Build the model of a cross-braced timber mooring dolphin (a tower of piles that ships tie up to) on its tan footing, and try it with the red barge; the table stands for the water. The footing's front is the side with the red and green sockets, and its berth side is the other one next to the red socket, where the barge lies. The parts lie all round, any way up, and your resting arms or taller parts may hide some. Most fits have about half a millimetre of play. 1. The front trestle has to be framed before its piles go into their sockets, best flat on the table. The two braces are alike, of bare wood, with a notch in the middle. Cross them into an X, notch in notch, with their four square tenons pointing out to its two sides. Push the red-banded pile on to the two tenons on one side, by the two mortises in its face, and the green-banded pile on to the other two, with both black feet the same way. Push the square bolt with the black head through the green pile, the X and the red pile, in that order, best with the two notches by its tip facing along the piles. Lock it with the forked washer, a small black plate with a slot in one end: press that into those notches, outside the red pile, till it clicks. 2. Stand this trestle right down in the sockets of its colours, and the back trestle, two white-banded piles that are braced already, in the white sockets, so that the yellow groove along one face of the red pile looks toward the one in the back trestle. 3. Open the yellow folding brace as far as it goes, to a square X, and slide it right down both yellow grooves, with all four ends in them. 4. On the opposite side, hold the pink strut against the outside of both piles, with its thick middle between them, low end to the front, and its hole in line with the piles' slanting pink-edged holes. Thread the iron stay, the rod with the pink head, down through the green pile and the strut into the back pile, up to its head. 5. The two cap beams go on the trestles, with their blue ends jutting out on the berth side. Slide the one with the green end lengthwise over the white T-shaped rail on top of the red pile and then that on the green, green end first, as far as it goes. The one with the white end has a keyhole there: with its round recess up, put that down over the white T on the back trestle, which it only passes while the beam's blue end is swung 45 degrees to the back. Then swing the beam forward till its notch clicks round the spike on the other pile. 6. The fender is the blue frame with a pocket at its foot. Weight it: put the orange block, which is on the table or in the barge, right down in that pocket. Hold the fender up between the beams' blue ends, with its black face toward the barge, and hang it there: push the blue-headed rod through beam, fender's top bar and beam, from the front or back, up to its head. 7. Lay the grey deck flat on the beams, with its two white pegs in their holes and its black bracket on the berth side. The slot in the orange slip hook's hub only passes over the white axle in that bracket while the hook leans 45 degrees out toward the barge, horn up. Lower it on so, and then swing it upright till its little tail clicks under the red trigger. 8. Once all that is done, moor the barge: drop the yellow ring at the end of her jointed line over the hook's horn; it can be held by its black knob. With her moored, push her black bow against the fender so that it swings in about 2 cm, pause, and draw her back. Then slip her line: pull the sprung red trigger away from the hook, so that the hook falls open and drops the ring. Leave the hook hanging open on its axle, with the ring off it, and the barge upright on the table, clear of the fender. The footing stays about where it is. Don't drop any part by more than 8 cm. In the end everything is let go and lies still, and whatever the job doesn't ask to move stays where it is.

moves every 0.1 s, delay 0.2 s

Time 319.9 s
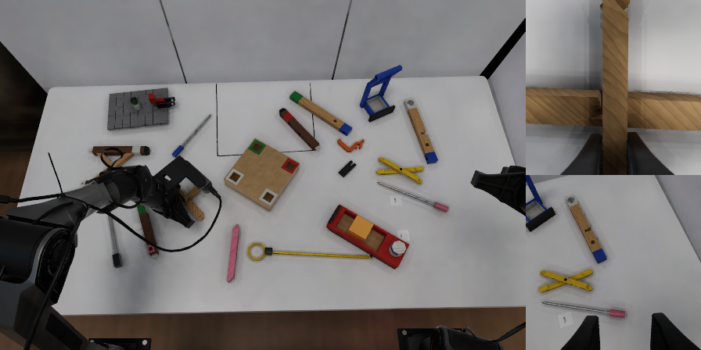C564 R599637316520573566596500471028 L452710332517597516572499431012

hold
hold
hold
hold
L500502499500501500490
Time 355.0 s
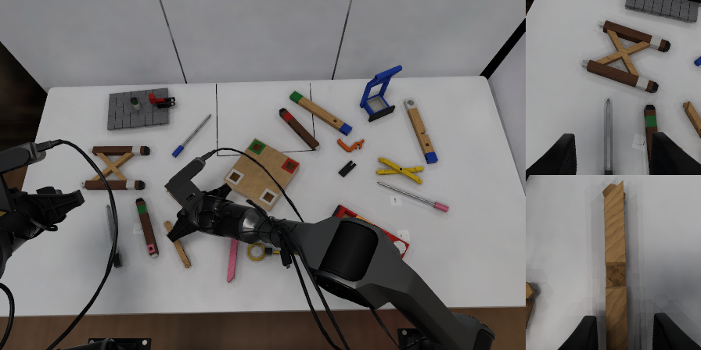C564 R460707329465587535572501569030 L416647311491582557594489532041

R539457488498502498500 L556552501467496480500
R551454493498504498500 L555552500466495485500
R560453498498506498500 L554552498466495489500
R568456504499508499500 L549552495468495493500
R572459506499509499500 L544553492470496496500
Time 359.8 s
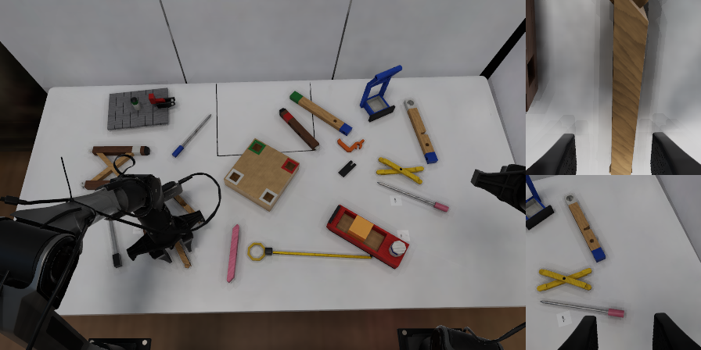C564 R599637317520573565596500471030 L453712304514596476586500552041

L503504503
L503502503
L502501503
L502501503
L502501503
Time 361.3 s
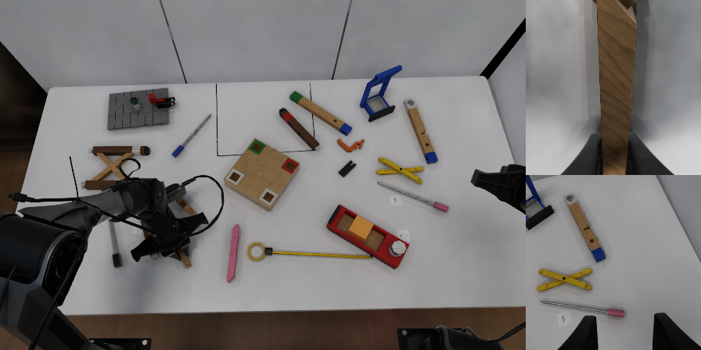C564 R599637317520573565596500471030 L455714305514596478586499551012

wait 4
L500492500
L500484500
L499478500
L500474502
L499473506502506500490
L498472509503513500490
L497474515503522500490
L496476518504529500490
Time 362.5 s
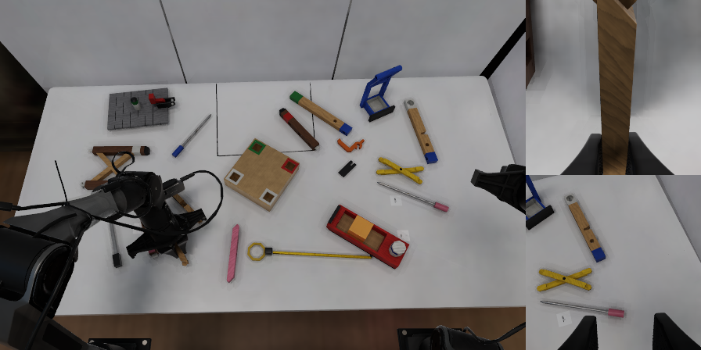C564 R599637317520573565596500471030 L454706305514596477588499547012

L495478523504536501490
L494481525504541501490
L494487528503546502490
L493492529502548502490
L493498530500548503490
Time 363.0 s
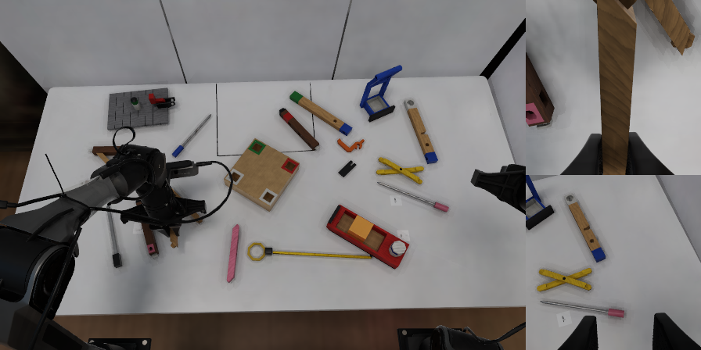C564 R599637317520573565596500471030 L452698315502598479600497500012

L493502530499548504490
L494509528498544504490
L494515525497540504490
L496523516497527503490
L498529509498516502490
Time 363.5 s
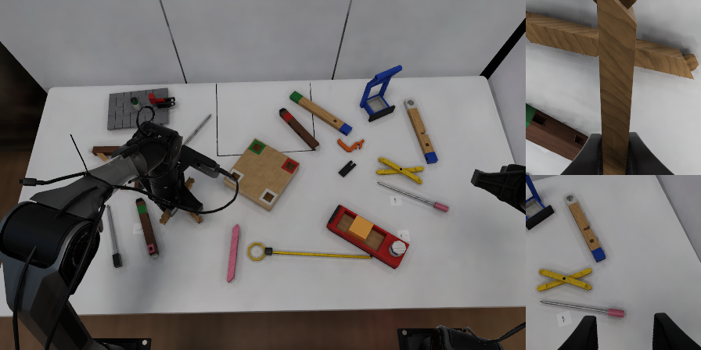C564 R599637317520573565596500471030 L449702327486597481580500441012

L501520506500507501490
L502510504501503500490
L502502502
L502499501
L502499501
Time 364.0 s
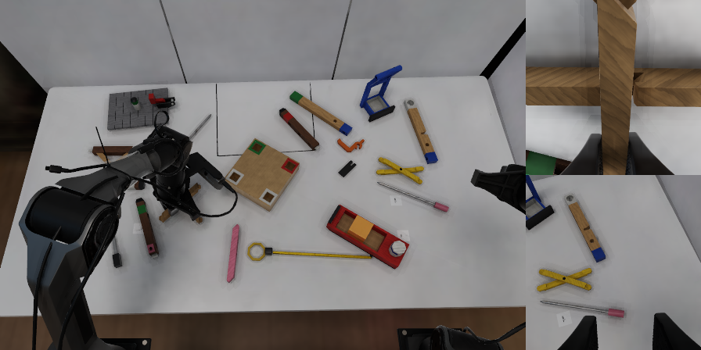C564 R599637317520573565596500471030 L448709329481596480572500431012

L502499501
L502499501
L502499501
hold
hold
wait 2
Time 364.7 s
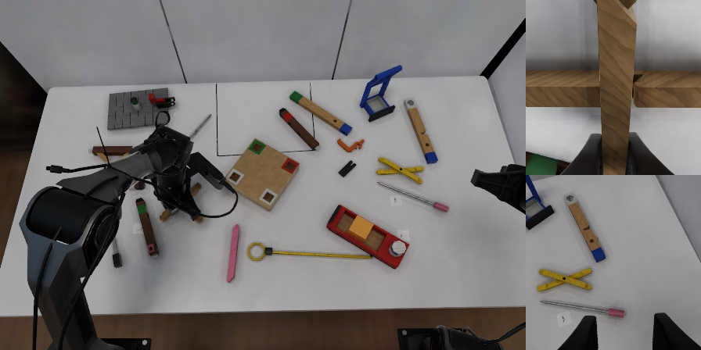C564 R599637317520573565596500471030 L449709329481596481572500430012

hold
hold
hold
hold
hold
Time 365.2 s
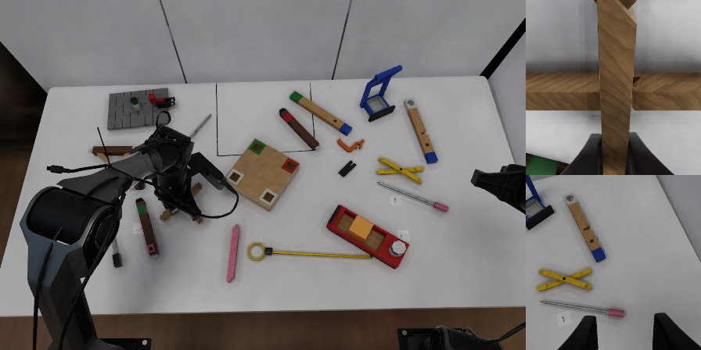C564 R599637317520573565596500471030 L449709329481596481571500430012

L502502499500499499490
L504504499
L503503499
L503503499
L502503498
L502503498
L501503498
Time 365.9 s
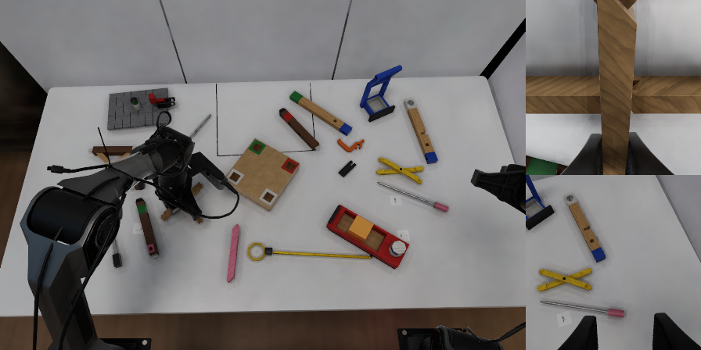C564 R599637317520573565596500471030 L449710330481597482571500429012

L501502498
L501502499
L501502499
hold
hold
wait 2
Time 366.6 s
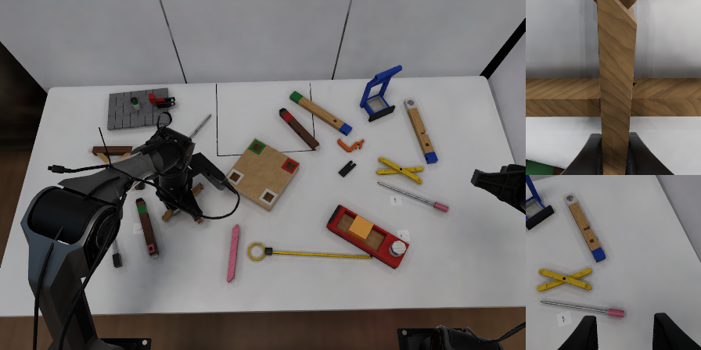C564 R599637317520573565596500471030 L450710329482597481571500430012

hold
L499502500500499499490
L499505500
L499507500
L498508501500499500490
L497508501
L497508502
L496506501
L496504500500499501490
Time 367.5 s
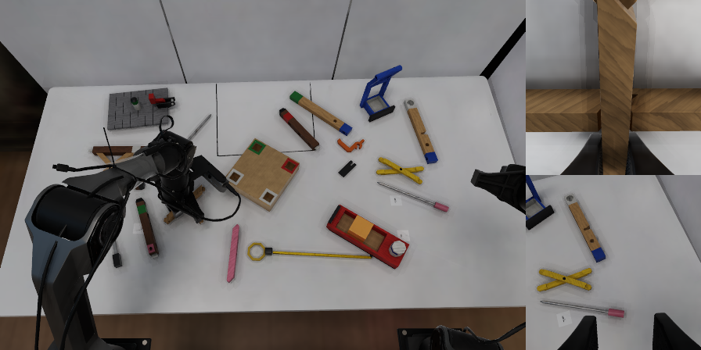C564 R599637317520573565596500471030 L450713329483597481572499430012

L496502500
L500500500500500500490
hold
hold
hold
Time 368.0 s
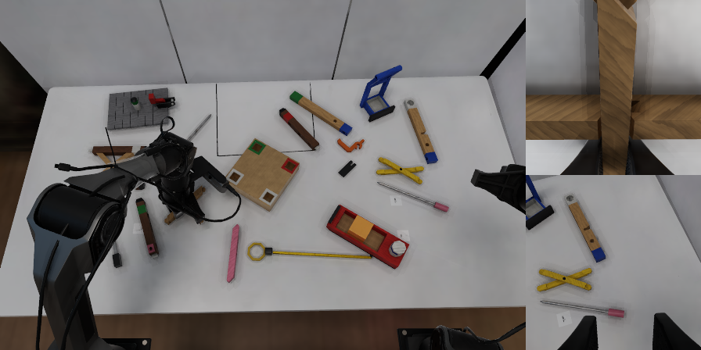C564 R599637317520573565596500471030 L450714329483597481572499431012

R493507508498495500518
R486513517496490501518
R477520527493485501509
R471526535491481501500
R462529543490477500500
R456529549491474500500
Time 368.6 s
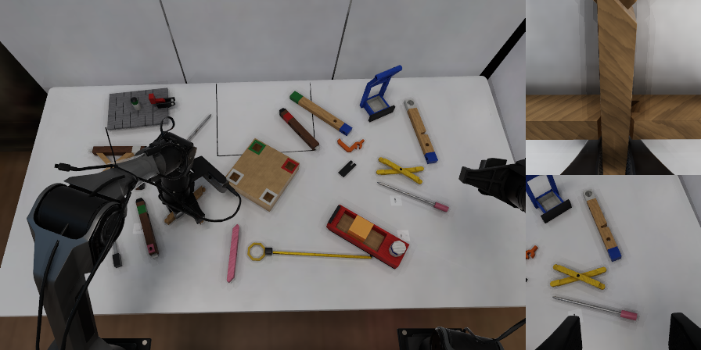C564 R593642323510577563599500484048 L450714329483597481572499431012

R450530552492473500500
R447532553493473499500
R445533551495475499500
R444535550496476499500
R444537547497478500500
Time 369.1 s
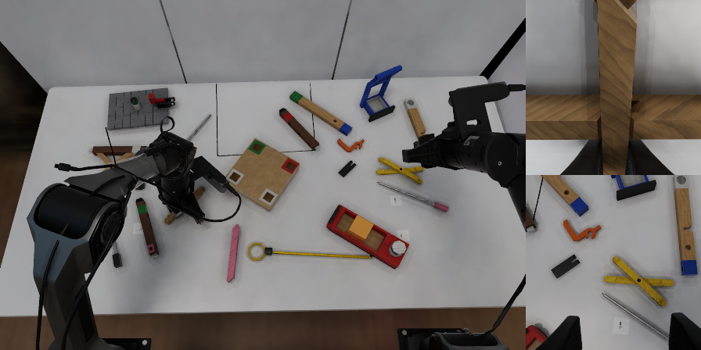C564 R572657344489585552598500521048 L450714329483597481572499431012

R443539545497480500500
R444542543498482500500
R445544542499483499500
R448547541500485499500
R450549540501487500500
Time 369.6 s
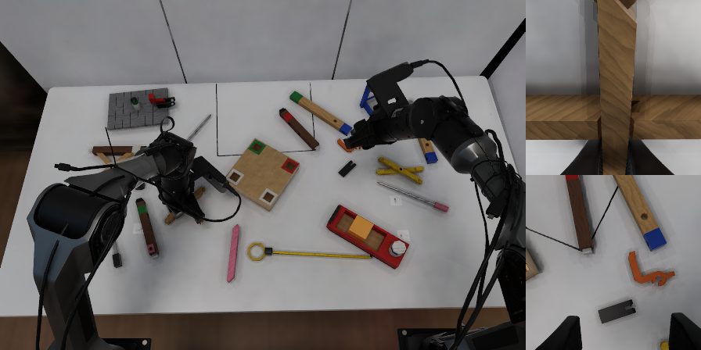C564 R548674362475587542588502548048 L450714329483597481572499431012

R458547537502490500500
R464545535502493500500
R474539529502496500500
R481534524502497500500
R489521514
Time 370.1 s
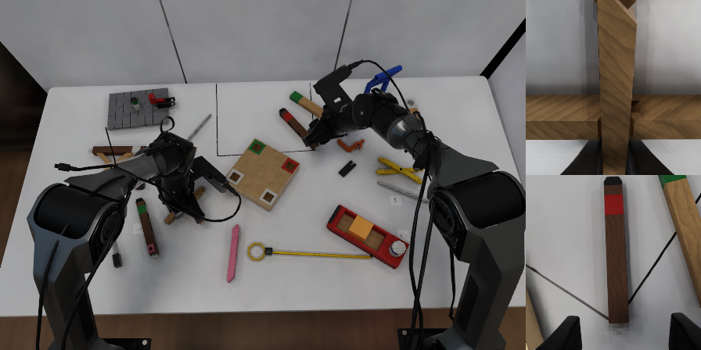C564 R532693375470587539581501559048 L450714329483597481572499431012

R495510508
R497502503
R498499503
R498500502
R498500501
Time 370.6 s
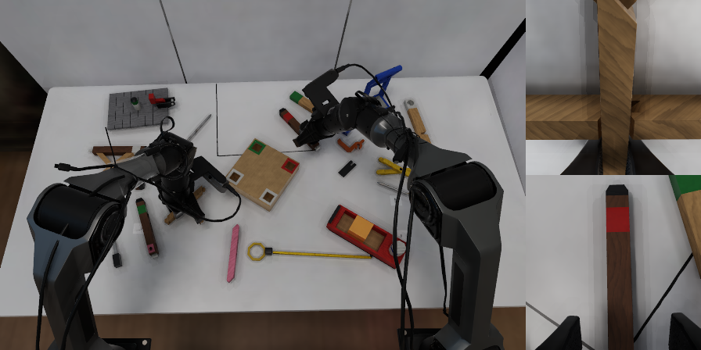C564 R528700379470587540580501560048 L450714329483597481572499431012

hold
hold
hold
hold
hold
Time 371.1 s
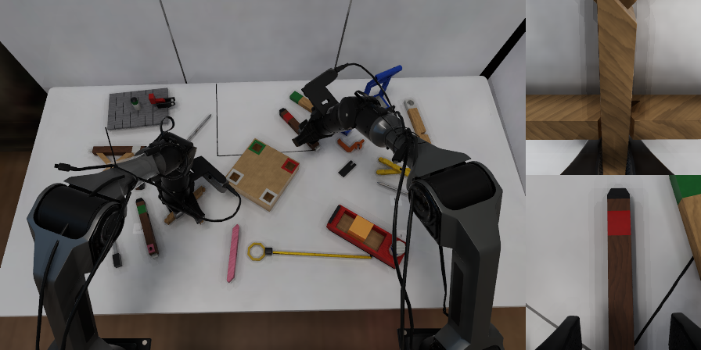C564 R528700379470587540580500560048 L450714329483597481572499431012

hold
R496509505
R493517509499501501500
R493517508
R494517507
R494514507
R494512508
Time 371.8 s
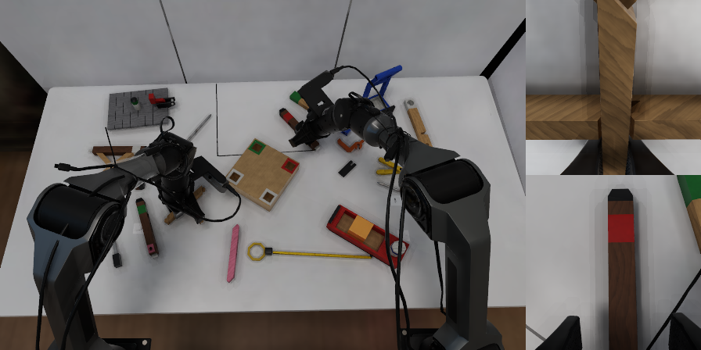C564 R526706381469587539580501560048 L450714329483597481572499431012

R496511507
R497507504
R498506503
R498505503
R498506504
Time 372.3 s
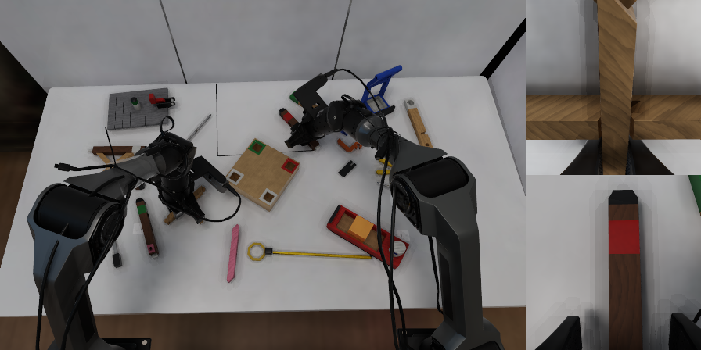C564 R524710384469587539580501561048 L450714329483597481572499431012

R498507504
R498507504
R498505503
R499502502
hold
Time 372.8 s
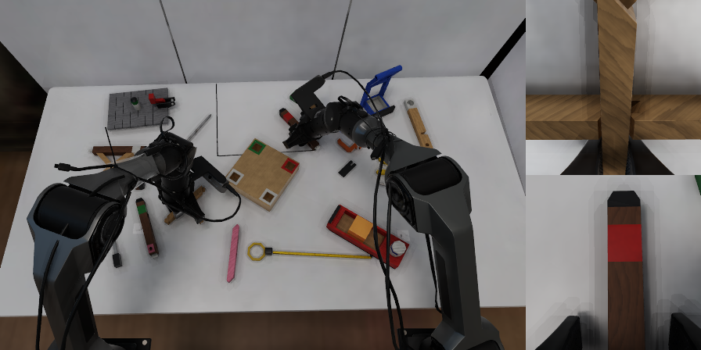C564 R523713385469587539580501561048 L450714329483597481572499431012

hold
hold
hold
R501500500500501500460
R501500500500500500460
R501500500500500500467
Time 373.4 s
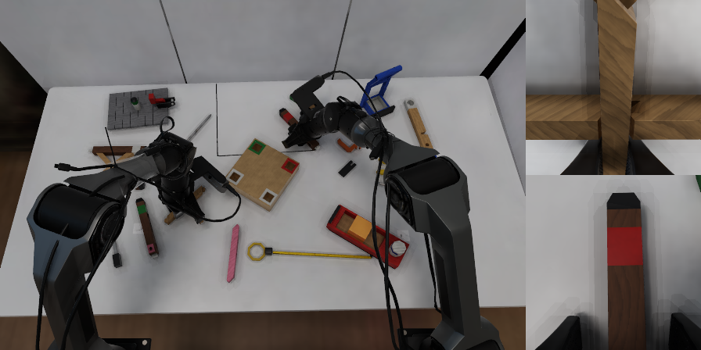C564 R523713385469587539580502560034 L450714329483597481572499431012

R501500500500500500484
R501500500500500500484
R501500500500500500484
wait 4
L500500500500500500514
L500500500500500500512
L500500500500500500508
